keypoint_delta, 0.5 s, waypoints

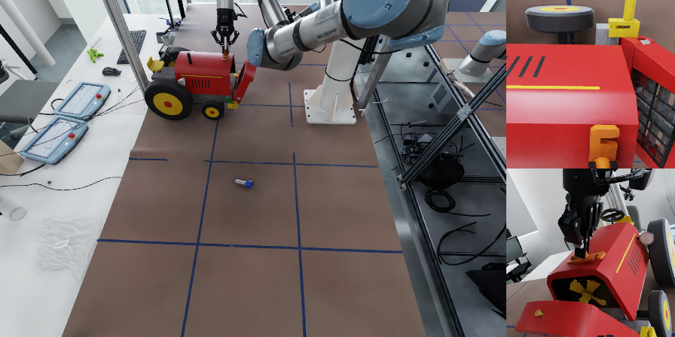R 54 733 1248, -84 33 -43, -31 36 88, 4. L -135 704 1156, -5 87 -49, 100 0 -9, 15. Camera 1009, 0 83 56, 100 0 0

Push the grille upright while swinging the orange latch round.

R512523463484469509508519499 L500499501485500499514500497
